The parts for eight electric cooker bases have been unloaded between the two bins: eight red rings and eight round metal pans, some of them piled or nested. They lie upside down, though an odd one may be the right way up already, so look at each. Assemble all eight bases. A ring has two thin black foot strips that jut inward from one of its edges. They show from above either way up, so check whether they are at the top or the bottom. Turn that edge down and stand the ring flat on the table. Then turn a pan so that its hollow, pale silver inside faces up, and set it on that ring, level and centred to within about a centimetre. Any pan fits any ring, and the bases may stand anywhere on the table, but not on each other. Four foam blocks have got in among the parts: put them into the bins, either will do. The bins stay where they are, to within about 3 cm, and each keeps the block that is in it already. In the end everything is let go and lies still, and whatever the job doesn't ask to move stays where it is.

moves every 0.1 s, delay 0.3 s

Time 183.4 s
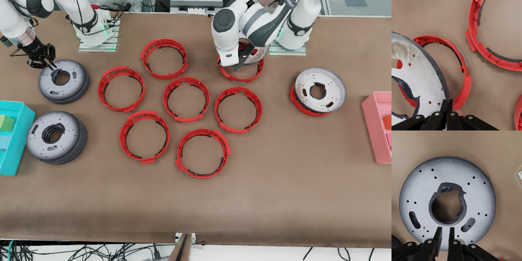C571 R335732409503600497559500581014e358599506 L536727415520594526439533427004e605598453

R486502501503499502500
R489502500502499502500
R493501500
R497501500
hold
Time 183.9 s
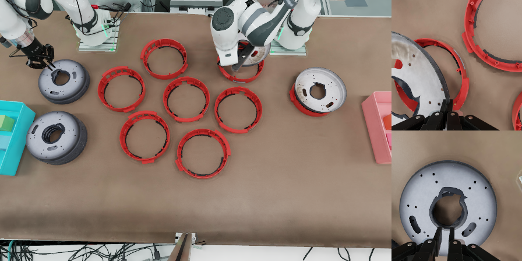C571 R332733409502600499558500581014e358598504 L536727414521595523438531428004e604598454

R502499500
R502498500
R502498500
R502498500
R502498500
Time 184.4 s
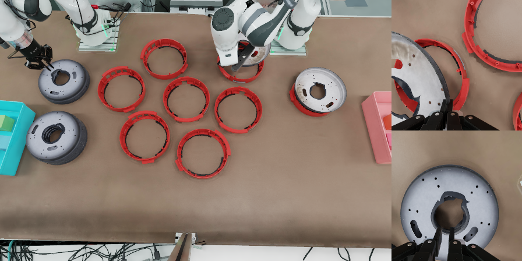C571 R330734409501600501558499582014e358597502 L536728414521595523438531428004e604598454

R502499500
R502499500
R502499501
R502499501
R502499501
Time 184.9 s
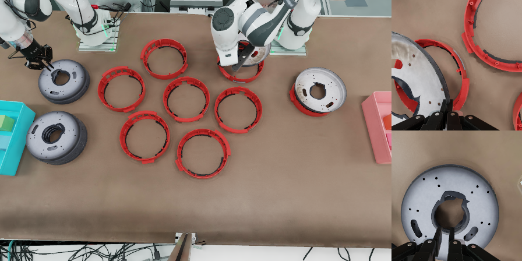C571 R330734409501600500557499582014e358597501 L536727413521595523437531429004e604598454

R502499501
R502512500 L502511498500500502497
R502525499 L504523496499500503497
R502547499 L506541496500500504497
R499566500 L506554497
R496570502504502499500 L504556498
R494567503506501500500 L499553499
R497557505507501499500 L495544500
R496544503506500500500 L493535500
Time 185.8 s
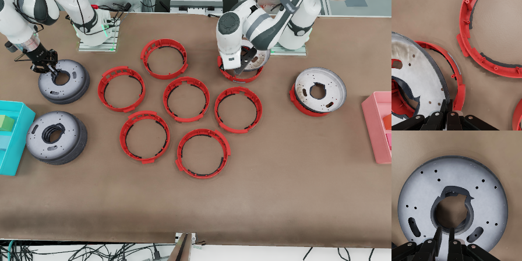C571 R332742407501600494557504582014e357595493 L538736412517596520436527428004e604598452

R494528499504500500500 L494523502
R492517497503500501500 L496514502502498498497
R492510498 L496508501501498498497
R493507498 L495505500501498498497
R494506499 L495505500501498498497
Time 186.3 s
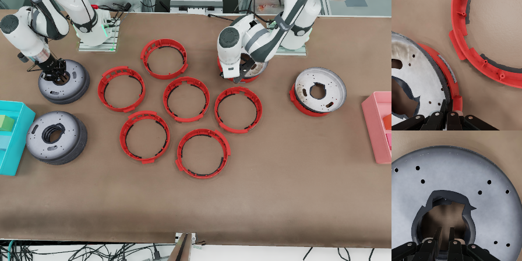C571 R333758409501600498557501582014e353594466 L540749413517596522434528430004e600602443

R494506500 L495505500501498498497
R495506500502500500540 L495505500501498498497
R496506500502500500540 L495505500501497498497
R498505500502500500540 L495504500501498498522
R499503500501500500540 L495504500501498499522
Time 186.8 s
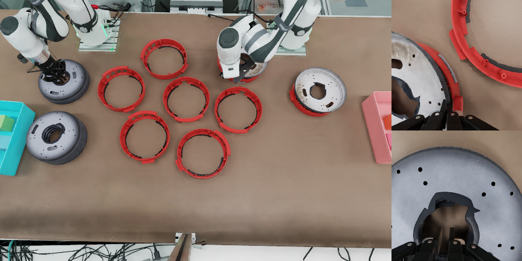C571 R332758408501600499558500582014e352594464 L540750413517596522434528430004e600602442

R500501500500500500540 L497503500501499499522
R500501500500500500540 L499502499501500499511
R500493500500500500540 L498490497
R500485500500500500540 L497479495
R504468497500500499540 L492458487500501503500
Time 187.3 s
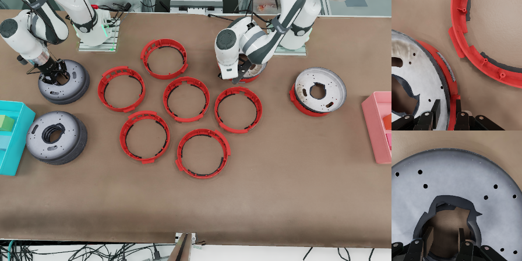C571 R331760408501600500558499582039e352595461 L538750413518596523436529429025e599603441

R508451494500502498540 L489441481500502507500
R526437479498505493540 L485424472500505517513
R542428466496507488540 L484414466501509525513
R559430456495509483540 L484411460499512532513
R571436451496510479540 L485413457498513536500
